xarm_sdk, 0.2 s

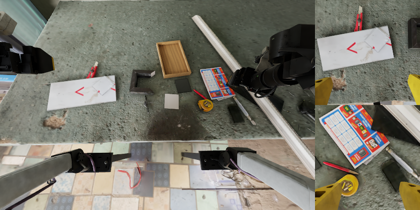R 279 -355 195, 41 -21 -89, -42 -91 3, 71. L 276 350 316, 52 0 -86, 0 -100 0, 94. Camera 44 -3 561, 39 -1 -92, -2 -100 1
right.set_servo_cartesian([279.1, -355.5, 194.6, 178.3, -27.2, -23.9])
right.set_gripper_position(636)
left.set_servo_cartesian([275.8, 350.1, 316.5, -179.9, -31.0, -0.2])
left.set_gripper_position(850)

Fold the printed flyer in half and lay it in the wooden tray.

right.set_servo_cartesian([303.8, -373.1, 153.0, 179.6, -34.6, -46.3])
right.set_gripper_position(515)
